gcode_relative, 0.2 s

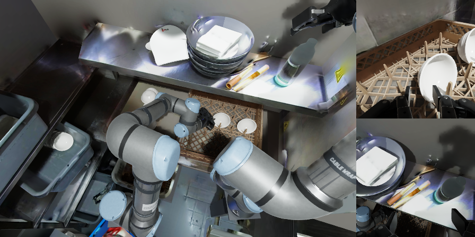R 373 -356 746, 51 -1 -86, 2 -100 3, 88. L 473 -197 110, 53 -65 -54, -82 -55 -14, 40. Camera -86 38 1063, 51 -3 -86, -5 -100 0

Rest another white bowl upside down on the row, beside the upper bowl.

T1 G91 G1 X0.0 Y0.0 Z0.0 A0.0 B0.0 C0.0 S87.6
T2 G91 G1 X0.4 Y0.8 Z0.1 A0.0 B-0.1 C0.1 S39.9
